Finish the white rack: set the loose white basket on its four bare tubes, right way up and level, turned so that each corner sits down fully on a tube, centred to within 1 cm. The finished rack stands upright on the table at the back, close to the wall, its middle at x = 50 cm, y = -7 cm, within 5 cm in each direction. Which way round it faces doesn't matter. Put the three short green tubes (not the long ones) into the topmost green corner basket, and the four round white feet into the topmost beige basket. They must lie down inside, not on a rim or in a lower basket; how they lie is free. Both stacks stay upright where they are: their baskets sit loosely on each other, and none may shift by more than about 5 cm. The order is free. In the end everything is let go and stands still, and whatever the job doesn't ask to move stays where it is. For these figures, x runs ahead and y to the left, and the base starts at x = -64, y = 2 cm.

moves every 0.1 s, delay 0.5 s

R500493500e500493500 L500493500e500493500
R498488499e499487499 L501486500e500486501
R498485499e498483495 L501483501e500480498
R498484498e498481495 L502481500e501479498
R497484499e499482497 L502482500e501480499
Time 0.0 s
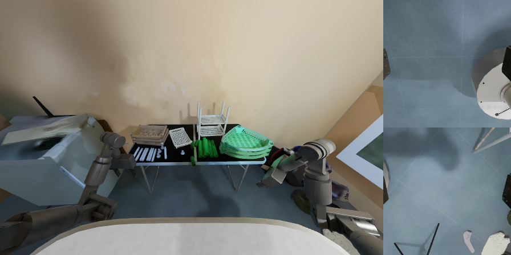C534 R604652340496597525575486565094e637638290 L391667353497600499600503500094e386637298 E500534

R498485499e498482495 L501483500e500480498
R498484498e498481494 L501481500e500478497
R498484498e498482496 L501481500e500480499
R498484499e498483499 L502482500e500482500
R498485500e498483495 L501483500e501480498
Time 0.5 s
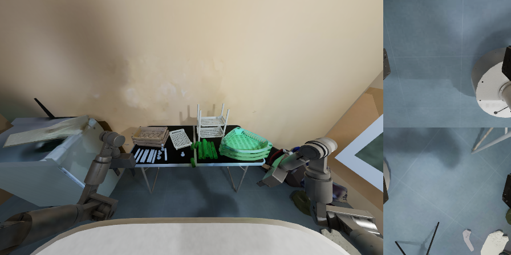C533 R602649339496597526576486564094e635636290 L389664354497600499600503499094e384637300 E500534

R497484499e498481495 L501482500e501479498
R497484498e499482497 L502482500e500480499
R498484499e499483499 L502482500e500482500
R498484499e499484499 L501482500e500482501
R498485499e498483496 L501483500e501481498
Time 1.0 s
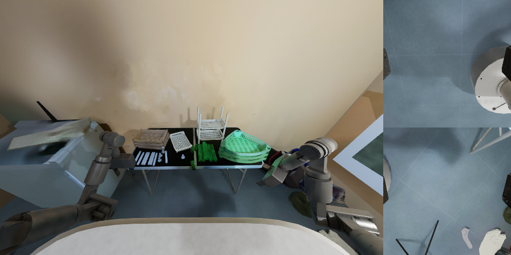C534 R607650340497597526575485564094e639637291 L393665354498600499600502500094e388638299 E500534

R498484498e498482495 L501481500e501479498
R498484498e499483498 L502481500e500481500
R498485499e498483495 L502483500e500480498
R497484499e498481495 L501482500e500479497
R497485499e498482497 L501482500e500480499
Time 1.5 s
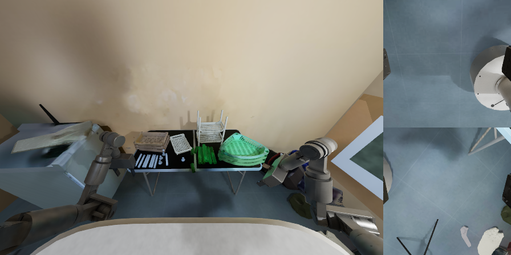C534 R603648340497597526576486563094e635635291 L389663356497600499600503499094e384636301 E500534

R498484499e499483499 L502482500e500481500
R498484499e499483499 L502482500e500482501
R498484499e498483496 L501483500e501480498
R498484498e498481495 L501482500e501479498
R498484499e499482497 L502482500e500480499
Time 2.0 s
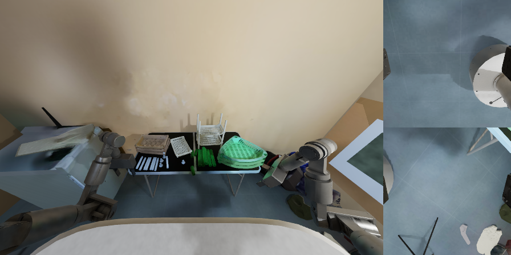C534 R605653336496597526575486565094e638640287 L391668348498600499600502501094e386640293 E500534

R498484499e499483499 L501482500e500482500
R497485498e499484499 L501482500e500482501
R497485499e498483496 L501483500e501481498
R498484499e498482496 L502481500e501479498
R498484498e498483498 L502481500e500480500
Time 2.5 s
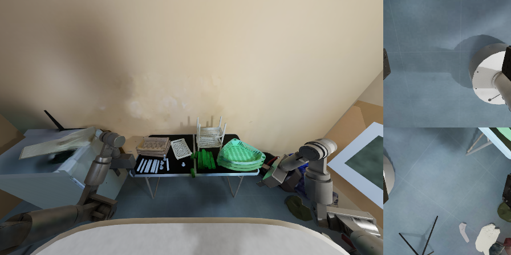C534 R607652340496597526575486564094e639639290 L393667353498600499600502500094e388639298 E500534

R498487499e498484495 L501485501e500482498
R498492499e498489495 L501491500e501487498
R498499498e499497498 L501496499e500495499
R497502499e499501499 L501499500e500499500
R498501499e498500499 L502500500e500499500
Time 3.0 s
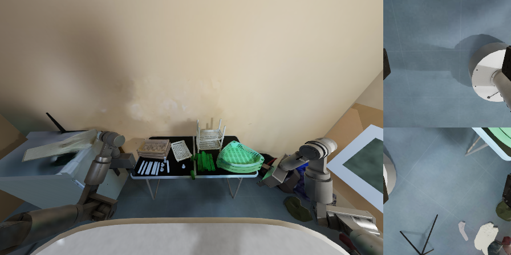C534 R605647338497597526576486563094e637635288 L392662354497600499600503499094e386636300 E500534

R498501499e498501499 Le500499500
R498502499
R498501499
hold
hold
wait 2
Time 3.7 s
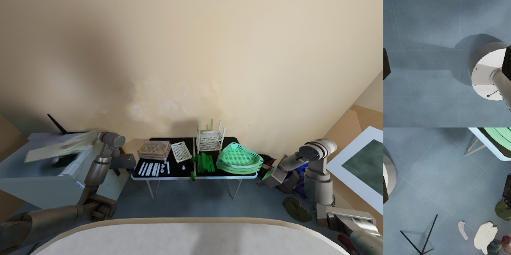C533 R604652340496597526575486564094e637639290 L391666354497600499600503500094e386639299 E500534

B505502499
B510503499
B514505500
B518506500
B518507500
B519507500
B519507500
B519507500
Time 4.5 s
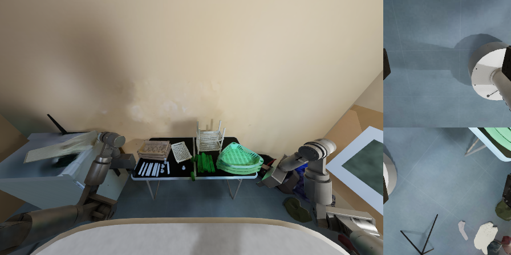C533 R604652341496597526575486564094e636639291 L391666355498600499600502500094e385639300 E500534

B519507500
B518507500
B518506500
B518506500
B519506500
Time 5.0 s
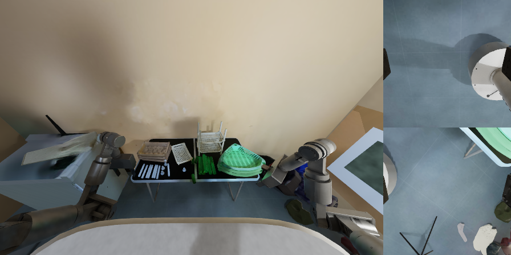C534 R604653340497597526576486564094e636640290 L391668357498600499600502499094e385640302 E500534

B519507500
B519507500
B519507500
B518507500
B518507500
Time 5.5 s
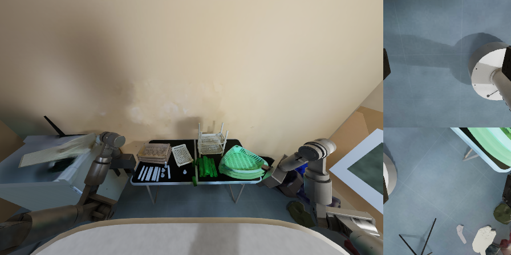C534 R605653338497597526576486563094e637640288 L392668354498600499600502499094e386640299 E500534

B518507500
B519507500
B519507500
B519507500
B519507500
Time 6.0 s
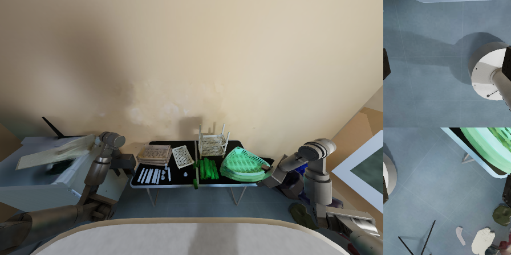C534 R609653342496597526576486564094e641640292 L396667358498600499600502499094e390639303 E500534

B518507500
B518506500
B518506500
B519506500
B519507500
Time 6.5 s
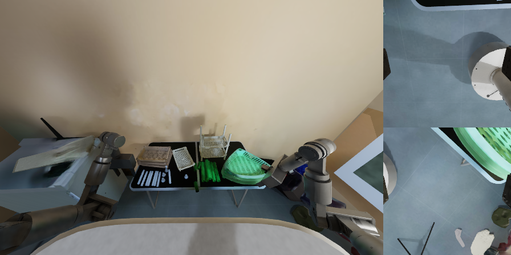C534 R602651340497597526576486563094e634638290 L389665357498600499600502498094e383637302 E500534

B519507500
B519507500
B518507500
B518507500
B518507500
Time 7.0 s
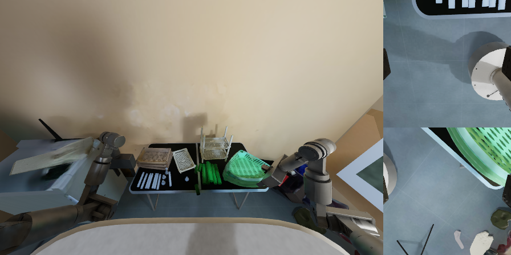C534 R603651341496597526576486564094e635638291 L390666357498600499600502499094e385638302 E500534

B518507500
B519507500
B519507500
B519507500
B519507500
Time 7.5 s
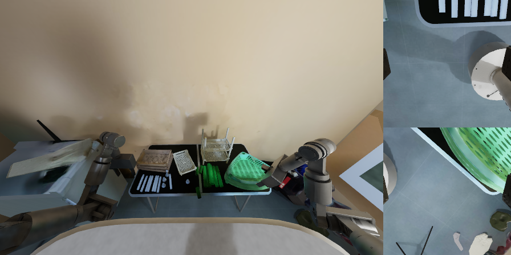C534 R603653339497597526576486564094e636640289 L391668355498600499600502499094e385640300 E500534

B519507500
B518506500
B518506500
B518506500
B519507500
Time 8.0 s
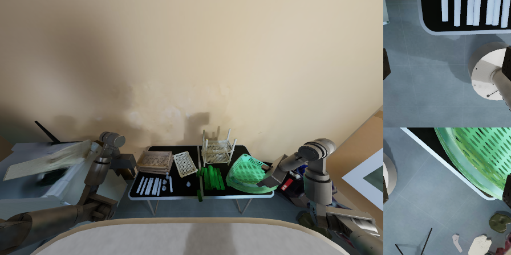C534 R603653339496597526576486564094e636640289 L390668354498600499600502499094e385640299 E500534

B519507500
B519507500
B519507500
B518507500
B518507500
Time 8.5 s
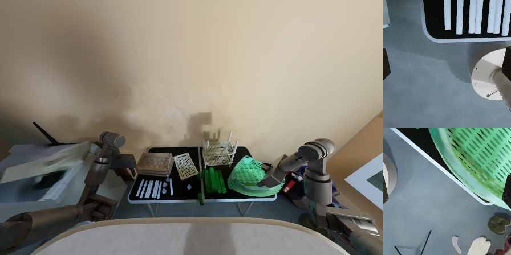C534 R605652338496597526576486564094e638639288 L393667354498600499600502499094e387639298 E500534

B518507500
B519507500
B519507500
B519507500
B519507500
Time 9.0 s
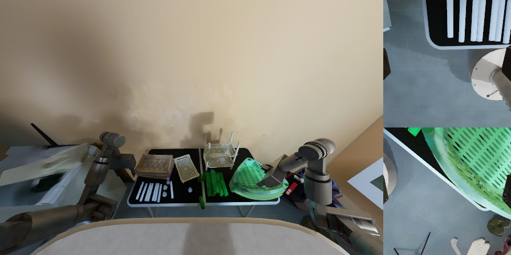C534 R604651341496597526576486564094e637638291 L391665356498600499600502499094e386637301 E500534

B518507500
B518507500
B518506500
B519506500
B519506500
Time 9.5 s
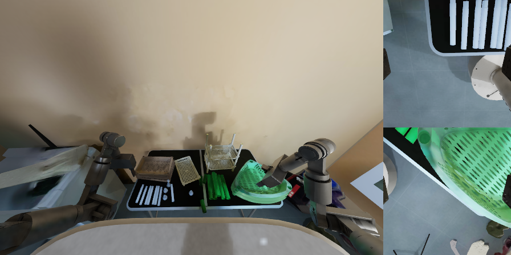C534 R606655337496597526576486564094e639642287 L394669353498600499600502499094e388642297 E500534

B519507500
B519507500
B518507500
B518507500
B518507500
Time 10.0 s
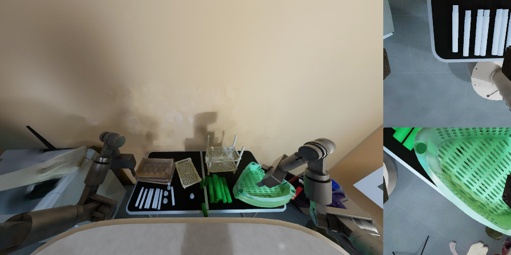C534 R601655337497597526577486562094e632642286 L388670357498600499600502497094e381642302 E500534

B519507500
B519507500
B519507500
B519507500
B518507500
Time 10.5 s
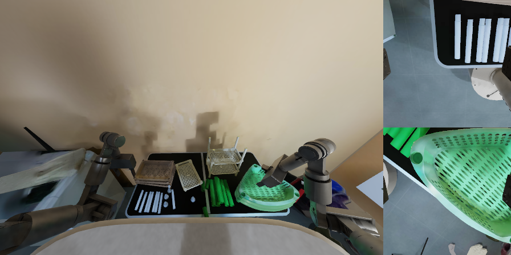C534 R598654336497597526576486563094e630641286 L386669353498600499600502498094e380641298 E500534

B518507500
B518507500
B519507500
B519506500
B519506500
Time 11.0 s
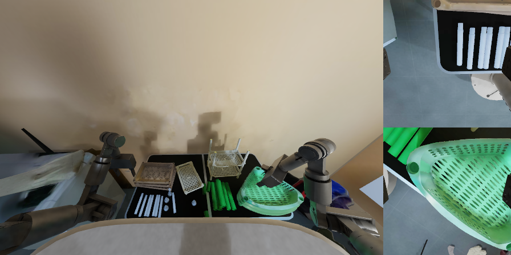C534 R604652338497597526577486562094e636639288 L392666357498600499600502497094e385638302 E500534

B519506500
B518507500
B518507500
B518507500
B519507500
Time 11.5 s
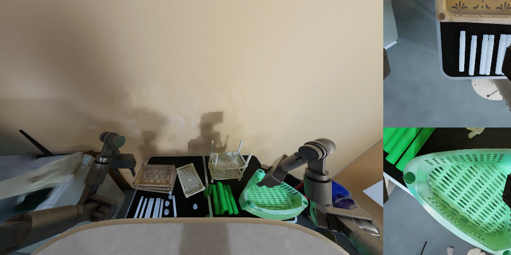C534 R604653338497597526576486563094e636640288 L392668356498600499600502498094e385640301 E500534

B519507500
B519507500
B519507500
B518507500
B518507500
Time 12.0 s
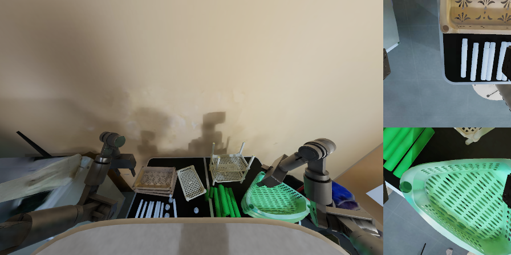C534 R603652339496597526576486564094e636639289 L390667354498600499600502499094e385639299 E500534

B518507500
B514505500
B509503500
B505502500
hold
